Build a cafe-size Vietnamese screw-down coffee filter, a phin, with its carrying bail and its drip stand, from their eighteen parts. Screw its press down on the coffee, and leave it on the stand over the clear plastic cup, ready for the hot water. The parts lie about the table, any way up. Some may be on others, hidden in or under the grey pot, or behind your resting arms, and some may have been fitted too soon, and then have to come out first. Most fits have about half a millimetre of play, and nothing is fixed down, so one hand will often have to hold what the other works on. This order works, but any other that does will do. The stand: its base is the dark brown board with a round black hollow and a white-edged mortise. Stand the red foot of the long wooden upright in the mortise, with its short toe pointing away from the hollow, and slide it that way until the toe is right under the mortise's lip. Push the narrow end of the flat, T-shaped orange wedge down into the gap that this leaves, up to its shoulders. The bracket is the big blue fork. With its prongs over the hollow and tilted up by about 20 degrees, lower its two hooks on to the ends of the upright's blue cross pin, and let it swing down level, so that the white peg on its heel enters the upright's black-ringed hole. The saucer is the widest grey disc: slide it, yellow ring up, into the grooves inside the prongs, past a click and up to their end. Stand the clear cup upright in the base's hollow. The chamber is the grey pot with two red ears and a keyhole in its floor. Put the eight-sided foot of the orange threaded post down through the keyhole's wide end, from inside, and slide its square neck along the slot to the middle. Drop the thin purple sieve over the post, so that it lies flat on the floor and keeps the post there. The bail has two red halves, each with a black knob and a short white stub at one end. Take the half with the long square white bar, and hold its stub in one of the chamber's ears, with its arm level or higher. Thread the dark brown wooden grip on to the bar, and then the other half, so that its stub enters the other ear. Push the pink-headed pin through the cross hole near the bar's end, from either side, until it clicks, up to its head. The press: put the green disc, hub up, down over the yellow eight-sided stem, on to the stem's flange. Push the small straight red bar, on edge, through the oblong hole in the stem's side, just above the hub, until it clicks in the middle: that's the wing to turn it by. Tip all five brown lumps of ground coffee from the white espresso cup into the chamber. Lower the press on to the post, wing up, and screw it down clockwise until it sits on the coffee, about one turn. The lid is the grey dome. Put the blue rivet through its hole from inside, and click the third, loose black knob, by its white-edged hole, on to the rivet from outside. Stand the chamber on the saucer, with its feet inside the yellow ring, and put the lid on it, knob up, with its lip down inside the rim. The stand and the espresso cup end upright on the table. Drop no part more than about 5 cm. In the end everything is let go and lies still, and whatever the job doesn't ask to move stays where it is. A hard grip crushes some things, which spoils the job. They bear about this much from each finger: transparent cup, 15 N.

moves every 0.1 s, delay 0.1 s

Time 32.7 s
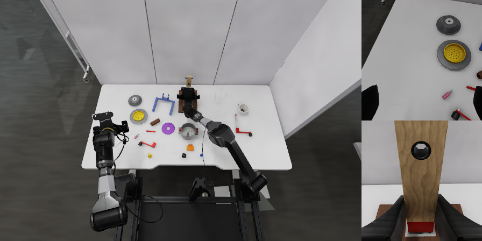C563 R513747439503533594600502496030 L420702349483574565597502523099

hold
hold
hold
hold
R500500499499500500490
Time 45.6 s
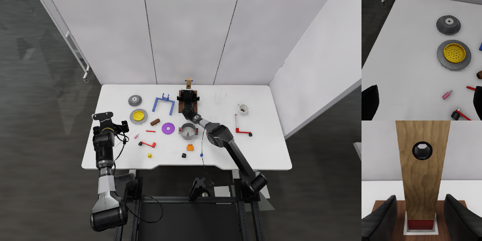C563 R514751438504530595600501495058 L420702349483574565597502523099

R468478465503486494500
R449471460504476490500
R438469457504470487500
R433472452504465484500
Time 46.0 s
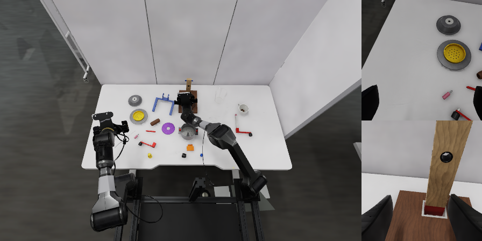C563 R503742427489527596599492514059 L420702349483574565597502523099

R433476447503463482500
R437481440503462480500
R441485435503462479500
R448490429504463476500
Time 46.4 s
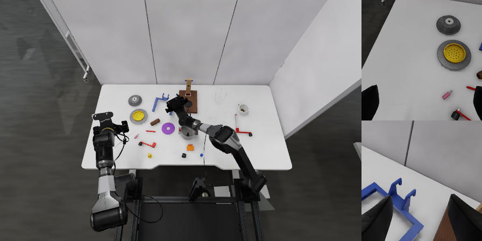C563 R483734410457530585583474550059 L420702349483574565597502523099

R454494425505462474500
R463499420506462472500
R471503417507462471500
R484507415508462468500
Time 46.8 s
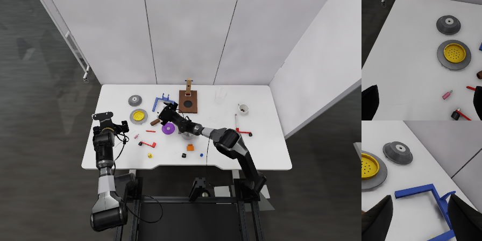C563 R470731386435541565546453575059 L420702349483574565597502523099

R493511414510461466500
R508515416512462463500
R518518419513462462500
R532522427515464460500
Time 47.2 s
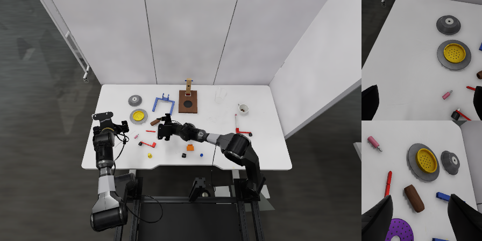C563 R470732359431560541491437577059 L420702349483574565597502523099

R542523434517465460500
R553523447519467459500
R560523456521468458500
R566520470523470457500
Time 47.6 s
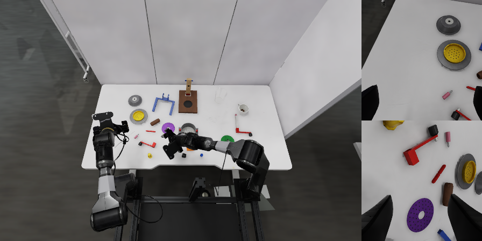C563 R484737339448580531438440551059 L420702349483574565597502523099

R569518479524472457500
R567521491523475457500
R564525499522477457500
R552532505518481460500
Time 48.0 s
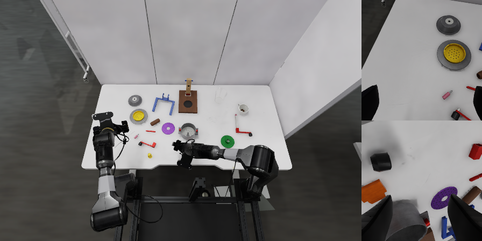C563 R505742334476589539407468516059 L420702349483574565597502523099

R542537508514485464500
R527535511508491475500
R518532512505495484500
R512521509502498491500
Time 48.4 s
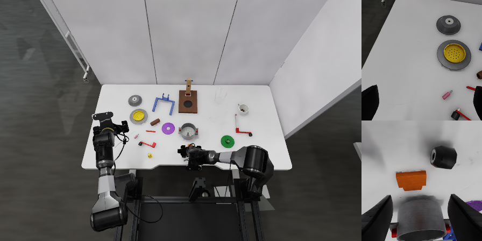C563 R514751336494588547400494500059 L420702349483574565597502523099

R508513505501500494500
R506508503501500496500
R505507502501500497500
R504507501
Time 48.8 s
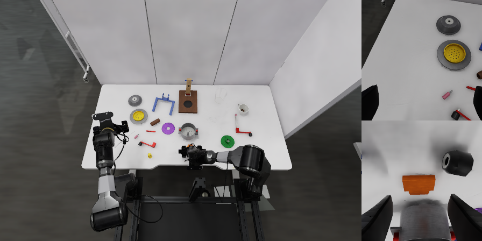C563 R515752337496588548400496499059 L420702349483574565597502523099

R504507501
R504506500
R503504500
R502502500
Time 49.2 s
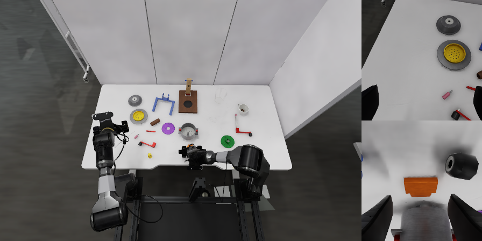C563 R516754337498588548400498499059 L420702349483574565597502523099

hold
hold
hold
R499508505
R498515511
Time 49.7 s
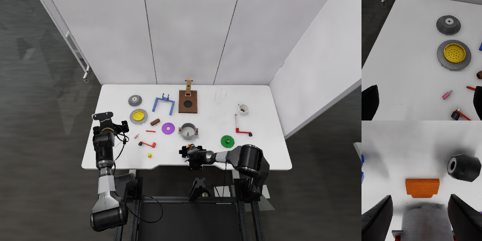C563 R516755337498588548400499499059 L420702349483574565597502523099

R498519513
R497518513
R496510508
R497504505
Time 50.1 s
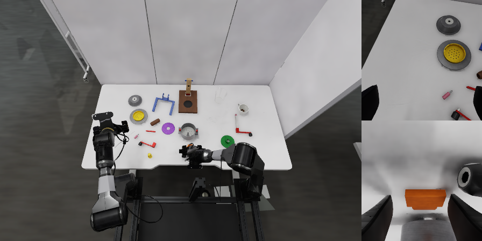C563 R516761341499588548400500499059 L420702349483574565597502523099

R497500503
R497499502
R497499502
R498499501
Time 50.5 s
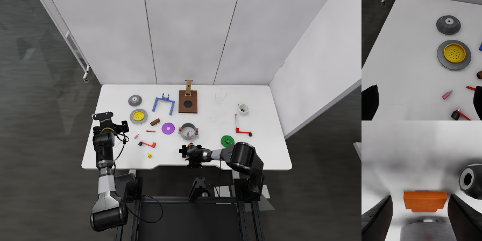C563 R516761341499588548400499499059 L420702349483574565597502523099

R498499501
R498499501
R498499500
R497499499
R498499499
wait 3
R499500499500501500460
R499500500500501500460
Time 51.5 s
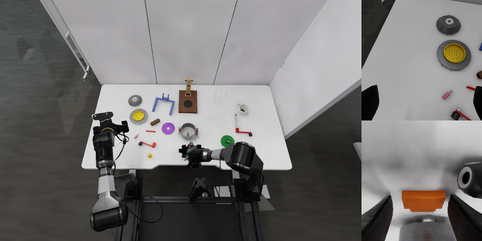C563 R516761341498588548400499499045 L420702349483574565597502523099

R500500500500501500460
R501500500500501500460
R501500500500501500460
R501500500500500500460
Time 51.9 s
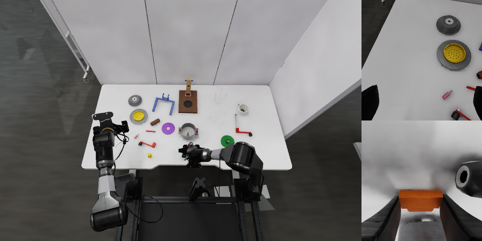C563 R515761342498588548400498499041 L420702349483574565597502523099

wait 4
R501487500
R501474500
R497454505501504507490
R492438510503509514490
R485434521505519525490
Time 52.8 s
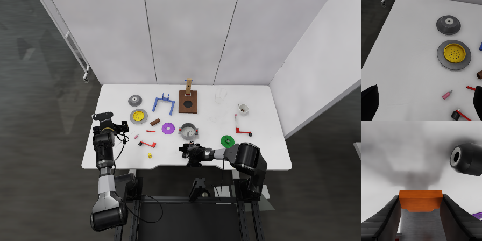C563 R514751342495587548400493503041 L420702349483574565597502523099

R482436532506527531490
R480451541505535534490
R480463547503539535490
R481474552502540535490
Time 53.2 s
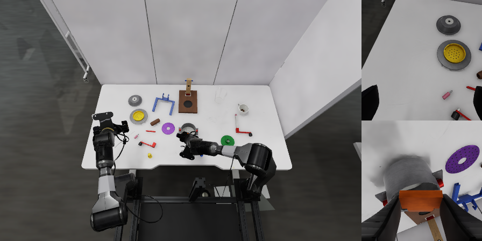C563 R507735353484581557416459535041 L420702349483574565597502523099

R483483555501541534490
R485489557501540534490
R487492558501540535490
R490495559502539536490
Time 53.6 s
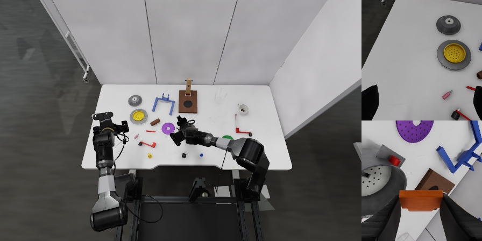C563 R503732370485574565460435565041 L420702349483574565597502523099

R492496559502539536490
R494499560502538537490
R496500560503537538490
R500503561504537539490
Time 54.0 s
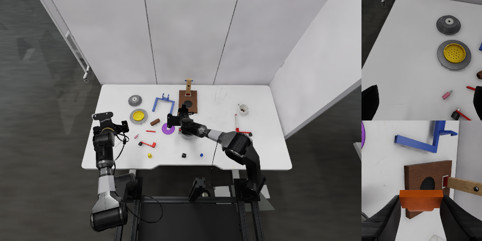C563 R501734389489568573519430569041 L420702349483574565597502523099

R503504560504536539490
R506506560505535540490
R509507559506534540490
R513509558507533541490
